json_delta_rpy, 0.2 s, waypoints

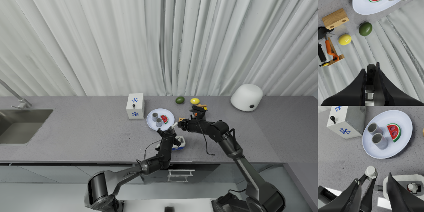R 314 -86 273, 58 48 -66, 15 -86 -49, 29. L 336 -32 197, 91 -24 -33, 38 80 46, 9. Camera -64 31 822, 69 0 -73, -2 -100 -2

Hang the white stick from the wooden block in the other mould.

{"right": {"position": {"x": 0.4, "y": -0.8, "z": 0.3}, "grip": 0.30}, "left": {"position": {"x": -3.4, "y": -4.5, "z": 0.3}, "rotation": {"roll": 0.0, "pitch": -0.1, "yaw": -0.6}, "grip": 0.00}}
